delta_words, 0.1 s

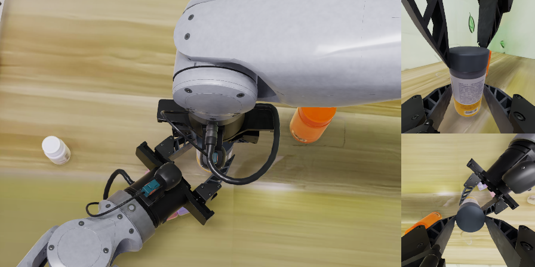R 20 714 221, 0 100 -1, -100 0 10, 51. L 23 782 223, 69 26 67, 70 -1 -72, 51. Camera 850, 0 95 30, 100 0 0

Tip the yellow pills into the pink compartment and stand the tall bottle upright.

R up 3 ccw 19 close 42 L left 1 away 1 tipaway 1 cw 4 close 41
